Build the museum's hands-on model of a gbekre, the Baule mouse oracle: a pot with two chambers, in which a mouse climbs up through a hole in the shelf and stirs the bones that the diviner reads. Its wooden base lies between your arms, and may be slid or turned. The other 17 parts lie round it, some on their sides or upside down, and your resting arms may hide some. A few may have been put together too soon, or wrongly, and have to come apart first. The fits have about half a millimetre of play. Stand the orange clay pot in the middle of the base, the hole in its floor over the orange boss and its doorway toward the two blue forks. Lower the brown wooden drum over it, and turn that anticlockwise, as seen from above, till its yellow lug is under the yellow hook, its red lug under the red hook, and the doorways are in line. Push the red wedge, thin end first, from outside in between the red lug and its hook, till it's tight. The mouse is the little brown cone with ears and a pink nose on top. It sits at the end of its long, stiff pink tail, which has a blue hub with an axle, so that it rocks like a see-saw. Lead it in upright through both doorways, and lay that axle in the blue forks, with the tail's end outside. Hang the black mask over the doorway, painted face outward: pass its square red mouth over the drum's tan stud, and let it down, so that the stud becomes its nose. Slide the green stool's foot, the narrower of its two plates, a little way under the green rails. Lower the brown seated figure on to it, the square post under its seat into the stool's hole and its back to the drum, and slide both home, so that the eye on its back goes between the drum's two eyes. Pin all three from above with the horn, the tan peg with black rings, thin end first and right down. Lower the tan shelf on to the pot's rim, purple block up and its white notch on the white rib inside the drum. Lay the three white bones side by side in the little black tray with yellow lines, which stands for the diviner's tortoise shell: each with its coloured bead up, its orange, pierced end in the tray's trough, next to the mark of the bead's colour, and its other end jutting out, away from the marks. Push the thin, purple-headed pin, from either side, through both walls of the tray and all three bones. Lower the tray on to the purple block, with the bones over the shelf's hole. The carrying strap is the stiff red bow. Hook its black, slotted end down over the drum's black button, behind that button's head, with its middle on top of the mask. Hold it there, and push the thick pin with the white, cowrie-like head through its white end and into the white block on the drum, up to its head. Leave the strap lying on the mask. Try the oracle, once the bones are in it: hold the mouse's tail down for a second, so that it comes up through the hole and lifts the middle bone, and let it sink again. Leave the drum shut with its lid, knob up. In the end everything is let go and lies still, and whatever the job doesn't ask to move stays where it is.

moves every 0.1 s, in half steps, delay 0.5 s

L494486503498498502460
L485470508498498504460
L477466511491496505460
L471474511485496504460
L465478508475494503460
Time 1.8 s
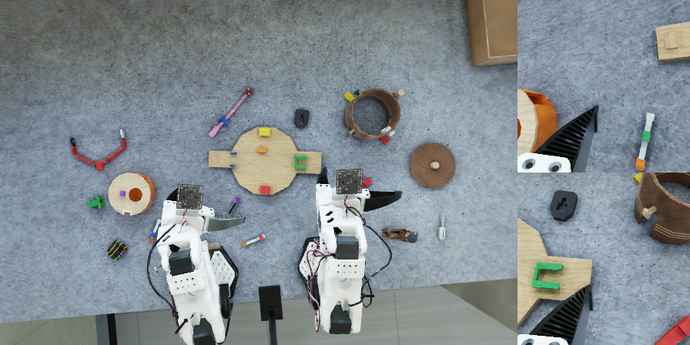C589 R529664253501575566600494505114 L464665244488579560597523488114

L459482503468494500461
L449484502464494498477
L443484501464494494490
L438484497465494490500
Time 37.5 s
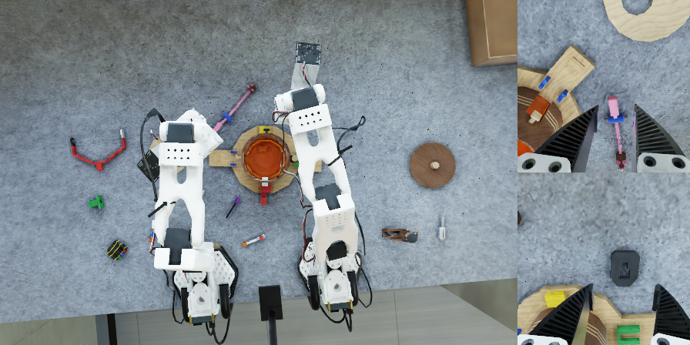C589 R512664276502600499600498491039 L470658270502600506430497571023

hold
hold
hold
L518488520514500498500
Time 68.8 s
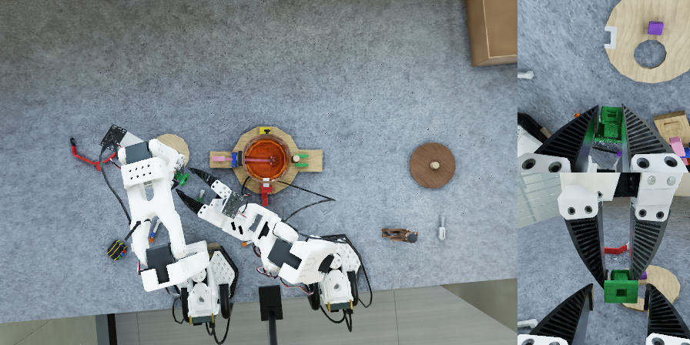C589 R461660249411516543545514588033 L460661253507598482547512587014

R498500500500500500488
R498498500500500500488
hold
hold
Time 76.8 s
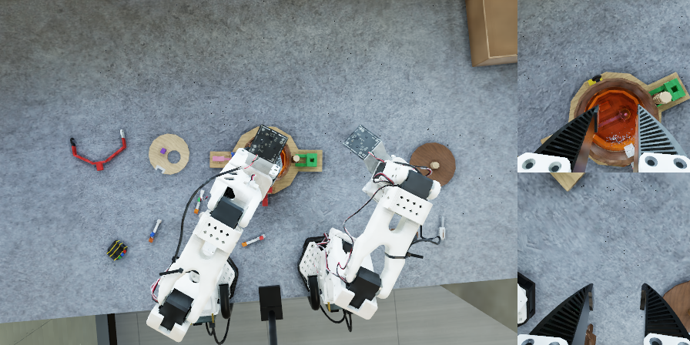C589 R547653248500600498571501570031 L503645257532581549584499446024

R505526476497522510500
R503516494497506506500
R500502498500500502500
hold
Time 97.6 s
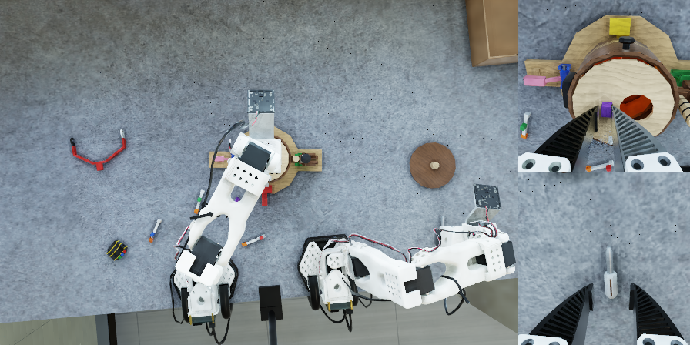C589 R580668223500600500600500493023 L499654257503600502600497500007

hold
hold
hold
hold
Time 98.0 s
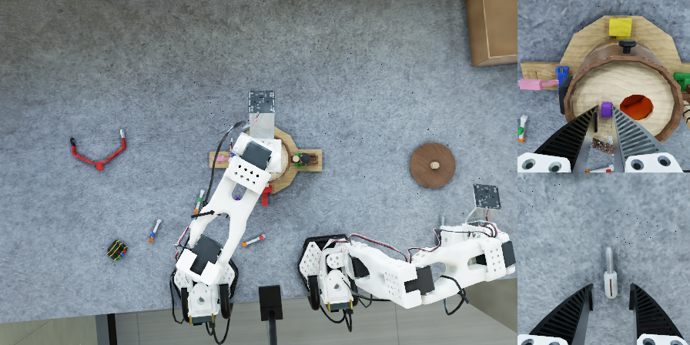C589 R580668223500600500600500493023 L499655257503600501600497500007

L498506498498502502494
L498512498
L500518498
L500520498
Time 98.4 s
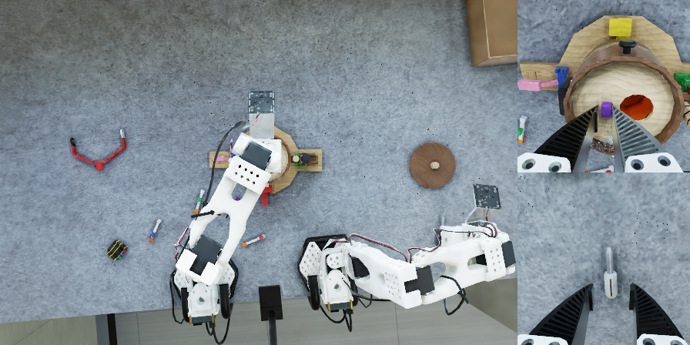C589 R580668223500600500600500493023 L499655257503600501600497500007

L500520500
L500520500
L500508502
L502498502502500498494
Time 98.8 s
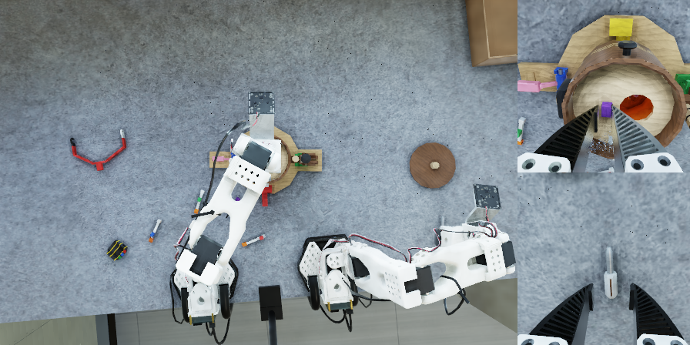C589 R580668223500600500600500493023 L498657257503600501600497500007

hold
hold
hold
hold
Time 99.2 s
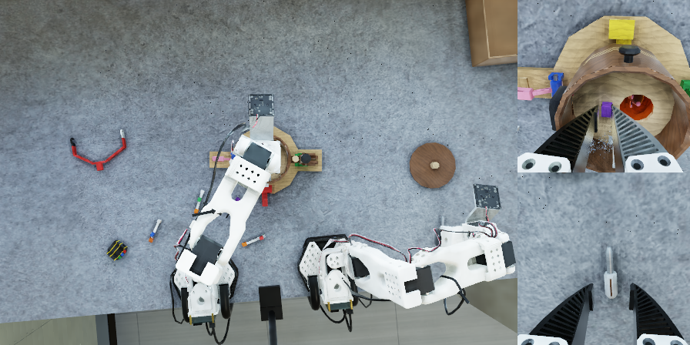C589 R580668223500600500600500493023 L499660257503600501600497500007

L502500502500500500514
L500500502500500500508
L500500502500500500506
hold
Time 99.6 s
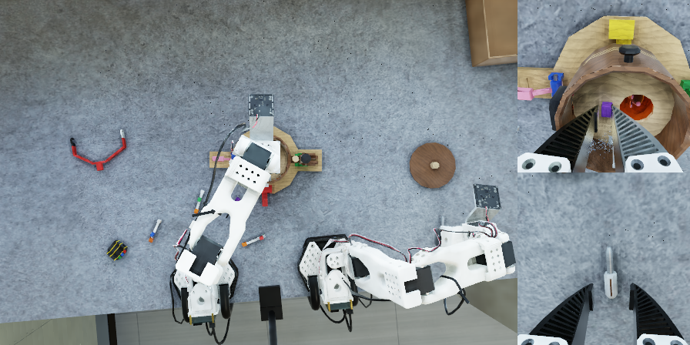C589 R580668223500600500600500493023 L499660257503600501600497500007

hold
hold
L496498502
L492494503502498498500
L490468497
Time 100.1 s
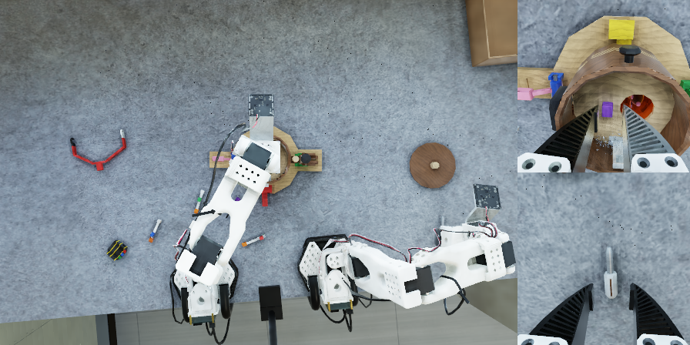C589 R580668223500600500600500493023 L499660257503600501600497500015

L489444491502500498500
L495430477513506493500
L496428461521512488500
L498434451530522485505
L504440452539530480505
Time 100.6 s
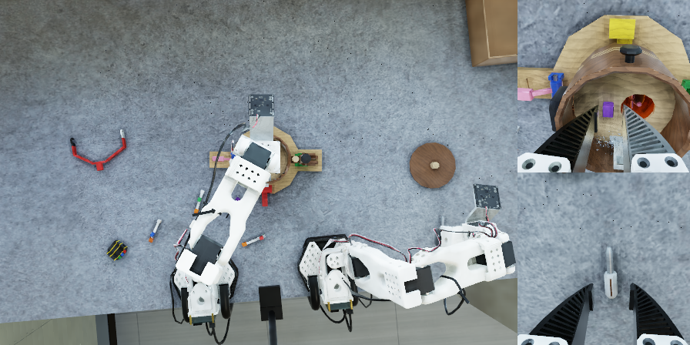C589 R580668223500600500600500493023 L498660257502600500600498499015

L504462432532546486500
L502484414523562495500
L497522407507576509500
L495552407495584522500
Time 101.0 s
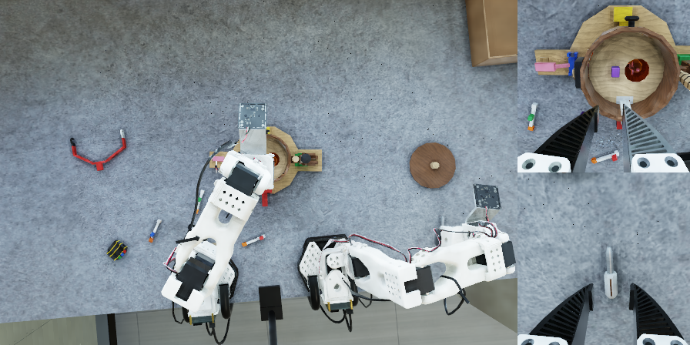C589 R580668223500600500600500493023 L496646252509599512600492494016

L491578420484580532500
L490588434482576536500
L495578455492560519500
L498566470502544502500
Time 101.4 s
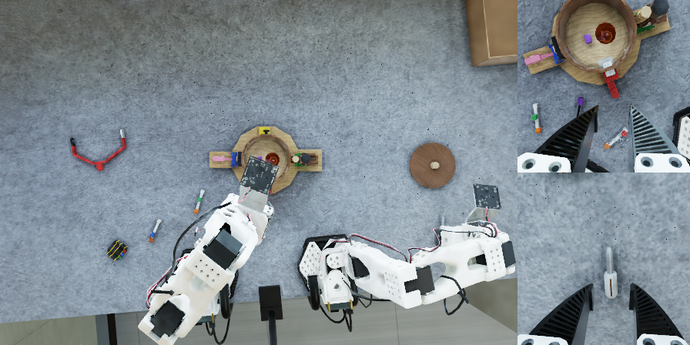C589 R580668223500600500600500493023 L497641237523594524589490456019

L502550484502526498500
L505534495500510500500
L504514500500502498500
L502502500
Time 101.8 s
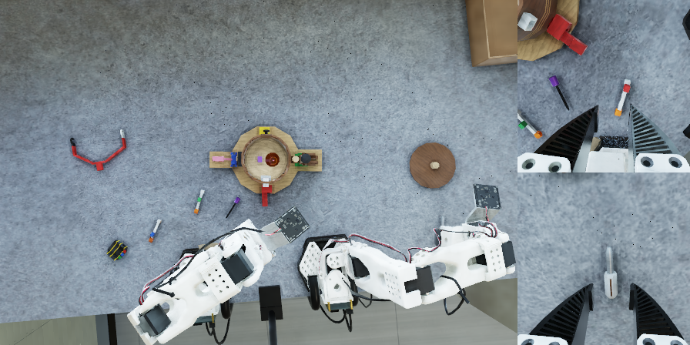C589 R580668223500600500600500493023 L495656222511599505553498415019

hold
hold
hold
hold
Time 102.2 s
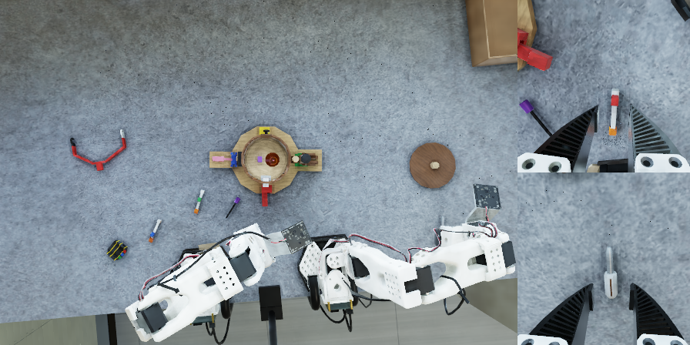C589 R580668223500600500600500493023 L496665219512599505540499408019

L500510498
L500522498500504502500
L496524496
L498518498500504502500
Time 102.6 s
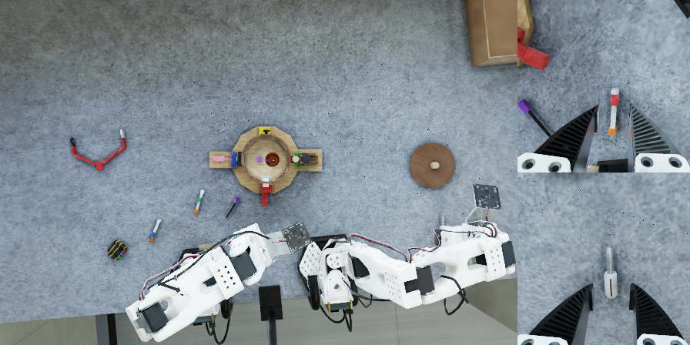C589 R580668223500600500600500493023 L496665219512599504540499408019

L503508494500500498500
L505502491498496496500
L503500492498496498481
L498500498500500502481
L498500500500500502490
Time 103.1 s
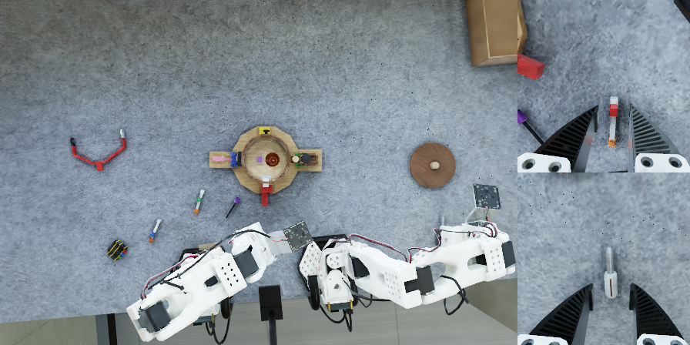C589 R580668223500600500600500493023 L497668219513599505538499408019

hold
hold
hold
L500480504500496498496
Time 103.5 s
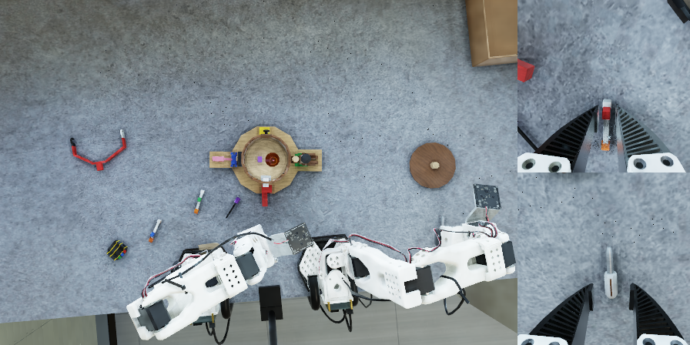C589 R580668223500600500600500493023 L497669218513599504539499408005

L499460508502494496496
L493450521505484493496
L482450532504472496496
L464458552502448500496
L448466568500428502496
L432478567500422504496
